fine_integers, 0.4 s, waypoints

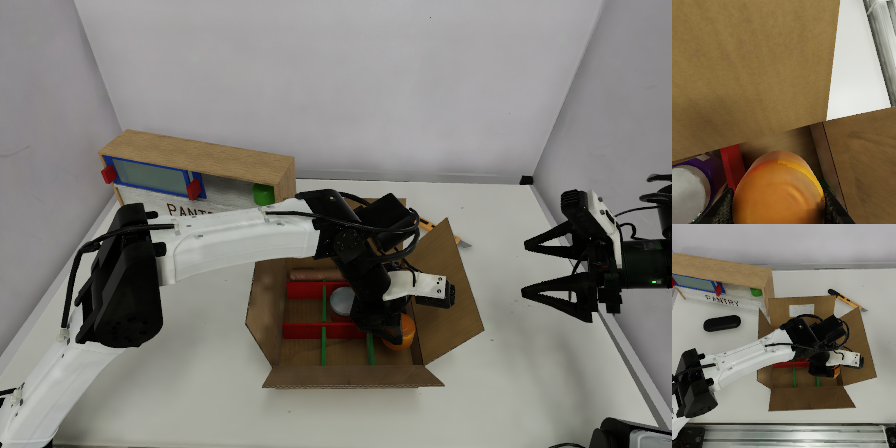R 190 -279 274, 30 85 -42, -94 33 0, 85. L 203 -120 114, -12 -48 -87, -98 22 1, 52. Camera -183 -18 678, 74 0 -67, 2 -100 2
18996,-27873,27385,-12105,17073,7673,8530,20306,-11959,11382,16871,-21035,4407,5190

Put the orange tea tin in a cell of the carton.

18994,-27862,27406,-12115,17051,7664,8602,20360,-12216,10963,16731,-20982,4624,3584
